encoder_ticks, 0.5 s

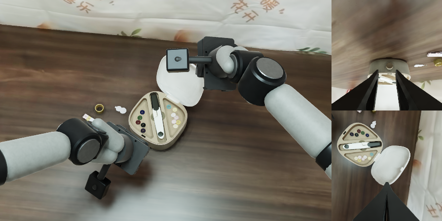R joints -45 23 -50 -89 -16 29 -59, 555 13 164, 22 38 -90, 95 14 29, 0. L joints -55 50 -84 -100 -100 -27 -19, 412 136 64, 38 -21 -90, 47 88 -1, 30. Camera 21 21 1118, 42 5 -91, 12 -99 0
1535,2311,1480,1039,1862,2379,1382,0,1417,2619,1096,912,914,1741,1831,30

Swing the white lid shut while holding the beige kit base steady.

1527,2126,1584,1372,1749,2213,1354,0,1469,2550,1122,1010,878,1753,1852,31
